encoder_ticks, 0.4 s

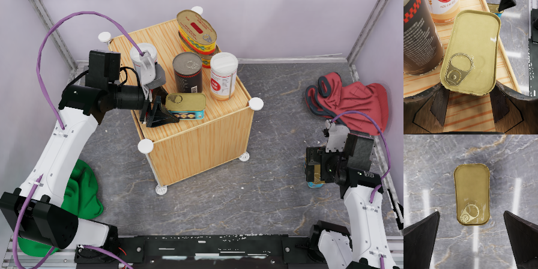R joints -15 49 31 -34 -12 -14, 220 -335 93, 63 5 -77, 6 -100 -1, 84. L joints -15 81 85 -48 59 38, 291 95 319, 15 -92 -35, -98 -17 2, 50. Camera -156 1 961, 50 3 -86, 1 -100 -3
1879,2604,2404,1658,1911,1886,84,1882,2966,3018,1506,2716,2483,50

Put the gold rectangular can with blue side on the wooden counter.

1876,2657,2332,1778,1901,1872,84,1894,2979,3046,1454,2738,2530,35
